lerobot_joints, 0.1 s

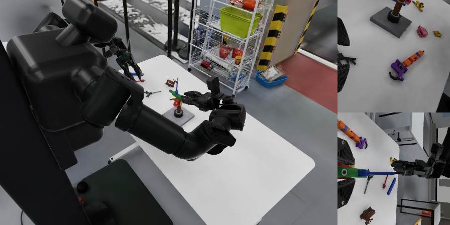R joints -51 -35 65 -66 -42 -12 67, 464 -8 165, -15 95 -29, 99 16 0, 22. L joints -41 57 -48 -45 -14 -81 -43, 397 316 96, 9 -73 -67, -60 50 -63, 31. Camera -163 -689 924, 45 57 -69, 79 -61 1
{"right_j1.pos": -50.6, "right_j2.pos": -34.7, "right_j3.pos": 65.0, "right_j4.pos": -65.8, "right_j5.pos": -42.1, "right_j6.pos": -11.6, "right_j7.pos": 67.4, "right_grip.pos": 24, "left_j1.pos": -40.8, "left_j2.pos": 57.4, "left_j3.pos": -48.3, "left_j4.pos": -44.9, "left_j5.pos": -14.3, "left_j6.pos": -80.7, "left_j7.pos": -42.7, "left_grip.pos": 33}

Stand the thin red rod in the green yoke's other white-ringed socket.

{"right_j1.pos": -43.4, "right_j2.pos": -45.5, "right_j3.pos": 63.0, "right_j4.pos": -74.8, "right_j5.pos": -45.1, "right_j6.pos": -14.0, "right_j7.pos": 60.0, "right_grip.pos": 68, "left_j1.pos": -35.4, "left_j2.pos": 58.2, "left_j3.pos": -30.9, "left_j4.pos": -51.0, "left_j5.pos": -42.5, "left_j6.pos": -83.8, "left_j7.pos": -26.9, "left_grip.pos": 32}
